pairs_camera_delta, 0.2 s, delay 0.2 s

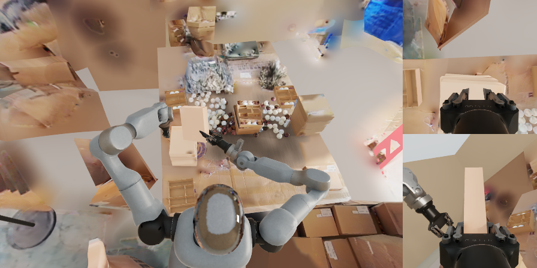R 11 -20 1272, -77 -55 33, 55 -30 78, 45. L -205 6 1341, -2 36 93, -9 -93 36, 33. Camera 1422, 0 -51 -86

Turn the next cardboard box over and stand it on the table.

R: position x=+0 y=-2 z=-1 rotation rx=+37.9 ry=+27.4 rz=-15.9 grip=-45 | L: position x=+0 y=+0 z=+0 grip=+1
